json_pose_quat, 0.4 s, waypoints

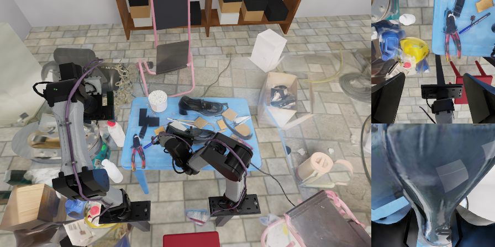R 326 -49 51, 93 2 -36, 34 -39 86, 37. L 275 273 294, 43 -3 -90, -2 -100 3, 87. Camera -181 -24 940, 54 -2 -84, -6 -100 -1
{"right": {"position": [0.326, -0.049, 0.051], "rotation": [0.308, 0.684, 0.460, 0.475], "gripper": 0.037}, "left": {"position": [0.275, 0.273, 0.294], "rotation": [0.015, 0.975, -0.005, 0.222], "gripper": 0.087}}

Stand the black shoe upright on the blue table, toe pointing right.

{"right": {"position": [0.334, -0.046, 0.070], "rotation": [0.306, 0.684, 0.422, 0.510], "gripper": 0.000}, "left": {"position": [0.274, 0.273, 0.294]}}
